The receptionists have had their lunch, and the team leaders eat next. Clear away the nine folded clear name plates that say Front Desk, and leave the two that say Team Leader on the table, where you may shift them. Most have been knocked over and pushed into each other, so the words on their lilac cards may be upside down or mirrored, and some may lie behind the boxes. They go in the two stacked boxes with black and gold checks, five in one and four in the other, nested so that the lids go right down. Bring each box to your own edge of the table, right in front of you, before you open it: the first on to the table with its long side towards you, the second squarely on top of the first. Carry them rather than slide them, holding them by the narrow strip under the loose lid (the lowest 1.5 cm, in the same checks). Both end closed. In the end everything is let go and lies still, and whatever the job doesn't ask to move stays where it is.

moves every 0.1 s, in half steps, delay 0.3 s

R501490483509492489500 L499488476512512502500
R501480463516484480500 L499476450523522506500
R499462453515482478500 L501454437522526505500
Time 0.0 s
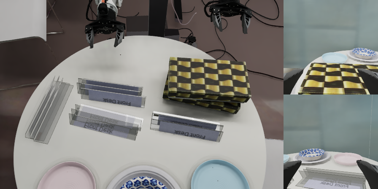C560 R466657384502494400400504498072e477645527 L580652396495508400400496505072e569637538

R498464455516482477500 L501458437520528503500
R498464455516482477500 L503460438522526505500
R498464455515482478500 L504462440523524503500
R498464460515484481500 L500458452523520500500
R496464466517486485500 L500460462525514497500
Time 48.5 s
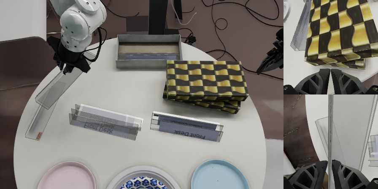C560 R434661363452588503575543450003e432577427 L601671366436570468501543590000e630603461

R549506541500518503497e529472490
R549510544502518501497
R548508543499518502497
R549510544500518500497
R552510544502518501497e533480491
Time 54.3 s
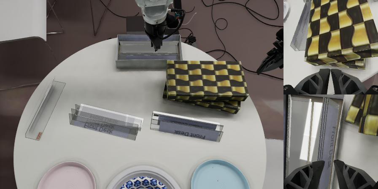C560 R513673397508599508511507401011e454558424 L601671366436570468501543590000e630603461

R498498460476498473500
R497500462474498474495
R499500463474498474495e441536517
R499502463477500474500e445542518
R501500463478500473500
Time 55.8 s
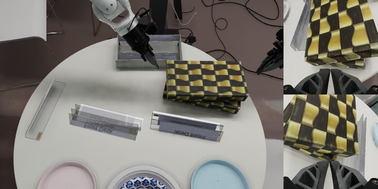C560 R515670372559571461504449414000e426572432 L601671366436570468501543590000e630603461

R494500485493500492500
R492504491
R494502495
R497502498
R497502498
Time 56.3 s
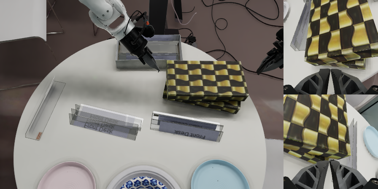C560 R516670368564563456500443418000e425576432 L601671366436570468501543590000e630603461

R497502498
R497500498
hold
R508526499 L489526501
R520552501 L479552501
R531554506 L472558506
R529540502 L475544506
R527518498 L478524503
R526506500 L475510503
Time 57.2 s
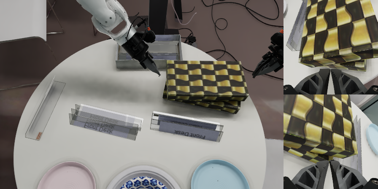C560 R517677368563563456499443418000e428579430 L598677366436569468501543590000e629605461

R524498499 L479502501
R520498501e504512498 L482502503
R513498500e500510500 L490502503
R510496503 L490502503
R510496503 L490502503
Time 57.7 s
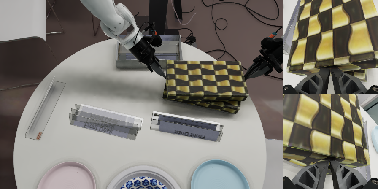C560 R523681368563563456499443418000e432583427 L593681366436570468501543590000e628607460

R510496503 L490502503
R510492503 L490496503
R508486503 L490490503
R509472505 L490476503
R509458505 L490462500
R497456513 L478458508
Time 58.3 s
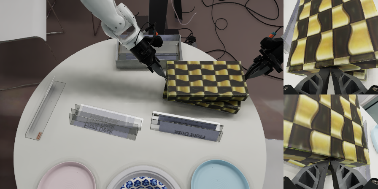C560 R523681368563564455499443418000e431584427 L593681367437570468501542591000e629606461

R484460523 L467460519
R469478539 L450476534500504503500
R460490547501498498500 L441488542
R456500549 L437496547502502501500
R457498548502498497500e450504547 L439500548
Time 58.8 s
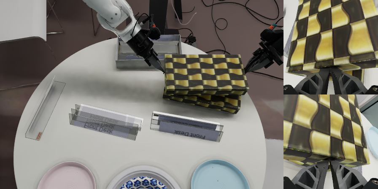C560 R519674370563563455499443418000e426579431 L590674370437570468501542591000e632603465

R457500550e450508550 L439500548503504500500
R459500549504500495500 L440500550
R459500549 L439498548
R459498549 L439500551503502500500
R457498550502498497500 L439500551e505500519
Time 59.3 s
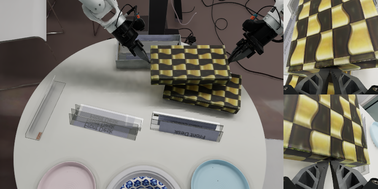C560 R506674381563564456498444417000e414579442 L577673380437571469501541591000e635599473

R457498550 L440498550e503502518
R457500548 L440496547502502501500
R459500549502498497500 L441498548
R457498548e466528591 L441498548
R458498546502498497500e469536603 L440500550503502502500
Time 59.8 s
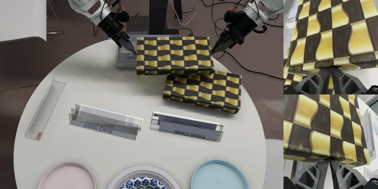C560 R493675393564564457498445416000e404580457 L564674392438573470501539592000e637598478

R467496538 L448498543
R475494529 L456498536
R476494530 L460498534503502500500
R479494529501500496500 L462498531
R489494517 L471498520
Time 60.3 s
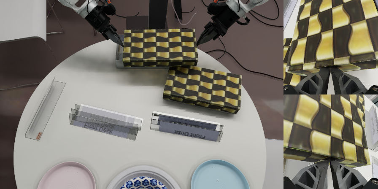C560 R481677403564564459498447415000e397587479 L551674402438573471501538593000e637597479

R494492511 L478498518
R493494515 L478498518
R495496516 L476498517
R496494515501498498500 L480498515
R497494513 L482498513
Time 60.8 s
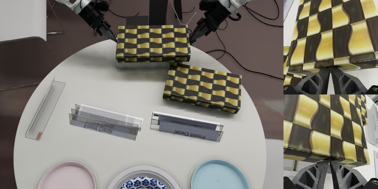C560 R475677408565564459497448415000e397593494 L545674408439574472502536593000e637598479

R498494512 L482498513
R498496512 L482498513
R498496512 L483498512
R504496508 L487496507
R508496503e498494496 L491496505
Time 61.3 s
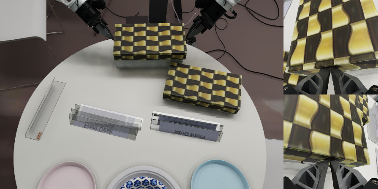C560 R472677411565564459498448414000e398595500 L542675410439574472502536593000e637598479

R508496503 L492496504
R508494503 L493496502
R509494502 L493496502
R509496502 L493498502
R509496502 L493498502
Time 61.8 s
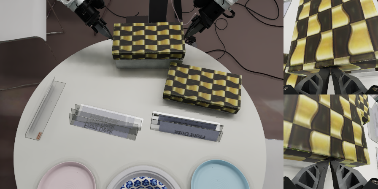C560 R471677412565564459498448415000e398595501 L541675411439574472502536593000e637598479

R508496503 L493496502
R508496503 L493496502
R509496502 L493498502
R509496502 L493498502
R508496503 L493496502
R508496503 L493496502
R508498503 L493498502
R508500503501498496500 L492500504502502501500
R508504503 L492504504
R509508505 L493508502501502498500
R509514505 L493514502
R508518506502498497500 L493516502
R509514507 L496514505
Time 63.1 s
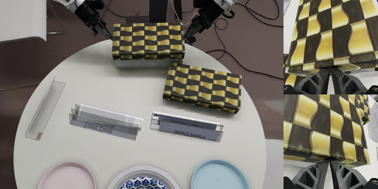C560 R471678412565564459497449414000e398595500 L541675411439575473502536593000e636599479

R512510507 L498510506
R514504508 L499506507
R515500510 L500502510
R515502510 L499504507
R514508508 L499510507
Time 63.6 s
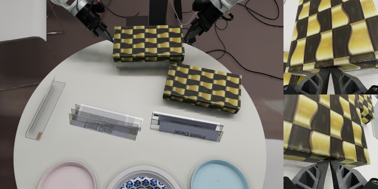C560 R471682413566564460496450414000e397594496 L541679412440575473503536593000e636601479

R512518507 L498520506
R509524507498498499500 L493528505
R508526506494498501500 L492534504496500505500
R506528505492498504500 L492538504492500507500
R507524508495496503500 L492534507494502508500
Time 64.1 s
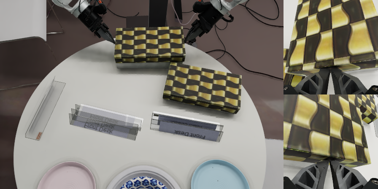C560 R472685413566564459496449414000e397592492 L542683413440575473503536593000e636601479

R505520509496496502500 L492526507495502506500
R507512508 L492516504
R508508509 L492510504
R502504504499498502500 L497504500
R498502503500500503500e499508517 L501502498
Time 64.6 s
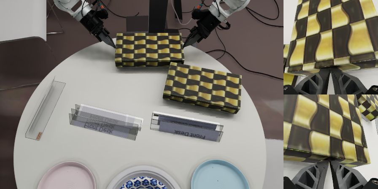C560 R472691413564563456498444417000e397588481 L542691413437572469501541591000e635604479

R486494502e496514543 L514496498499500502500
R476490501 L527494498
R460458496497500500500 L544462499497498500500
R450426496 L554430500
R470440486494502498500e515532596 L535450497
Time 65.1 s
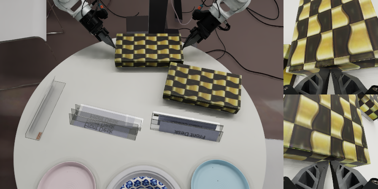C560 R471691414564564457499444417000e397590485 L543691413436570469501541591000e635603480

R490476487493500499500e508518532 L511484496
hold
R496502499 L504500498
R496502499 L504500498
R496502499 L505502497
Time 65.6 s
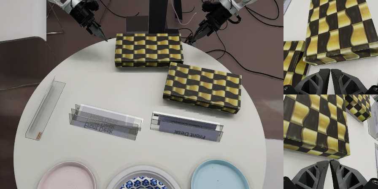C560 R464682414565562456500442418000e399594504 L550682414436570468500542591000e638594484

R496502499 L505502497
L504500498
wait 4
R519500482507504498500 L519500479503494505500
R537500466514506496500 L538500461507488511500
R550498460515504494500 L552502447506486512500
R547500463514506496500 L550502450506486512500
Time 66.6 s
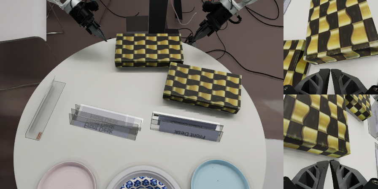C560 R464682413564563456499443418000e399594502 L551682413436569468500542591000e638594484

R546502465514506496500 L551504449507484511500
R547502466514504496500 L550502450507484511500
R545506466515504497500 L550502450507486511500
R546506465517504495500 L550502450507486511500
R545504462514506496500e524494427 L549502447507484511500
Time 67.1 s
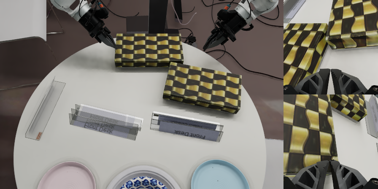C560 R476681403564565459490454412000e397587479 L562682401432564464484535592000e638595483

R544504461514506496500e524502437 L551502449506484512500
R547504463515506494500 L550500450506486512500
R547504460514506496500 L550502450507486511500
R547506463512506494500 L549500447505484509500
R548506462513504493500 L551502449505484509500
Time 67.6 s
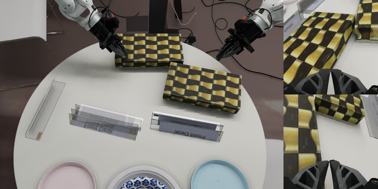C560 R487682393565567464482468407000e403583458 L574682389430559460469526591000e637599480

R548508462515506494500 L550502450506486512500
R548506459514506496500 L550502450506486512500
R547508463515506494500 L553506450507484511500
R547508460515506494500 L551508449507484511500
R541510464512504494500 L546512455507484511500e476540473
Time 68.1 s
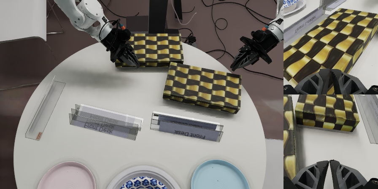C560 R498684383566568469475481405000e412585444 L585682377429554454455516588000e634605475

R536506470511504496500e527524476 L541512461505486509500e476536476
R529506477510504497500e521522483 L534514471505490507500
R523502487 L521508483503494502500
R517502491502502497500 L515506484500494503500
R517504491505502497500 L514508486502494504500
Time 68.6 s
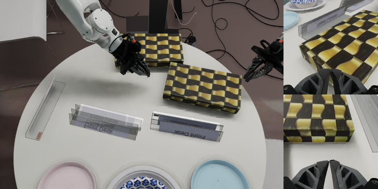C560 R508686374568569473469493405000e421588435 L596684367430551449444506583000e629613468

R519502489 L514508486502496504500
R517502491504500498500 L516506487502496504500
R515502494504502498500 L513506487
R515502494504502498500 L512506489502496501500
R515502494 L512506489502496501500
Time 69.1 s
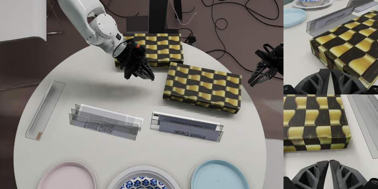C560 R512686370568568474467497406000e424590432 L600685363431549448441502581000e626616464

R514500496504500498500 L509506492
R510500500 L504504495
R507500501 L501502498
R506502502
R508500503
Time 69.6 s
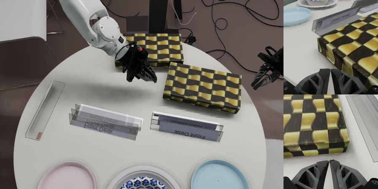C560 R514687368569568475466499406000e426591431 L602686361431549446439500579000e623617460

R508500503
R508498503
R505500504
hold
hold
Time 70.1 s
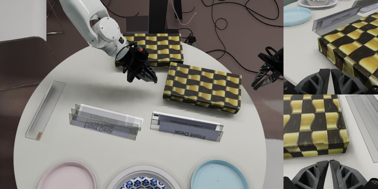C560 R514687368569568475466500406000e427592430 L602686360431549446439501579000e622618460

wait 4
R510526497 L493528502
R518554497 L486556504
R518568494 L481568508
R514564488 L485568509
R514542488 L484548508
R516524490 L483526505
R517508488 L483510505
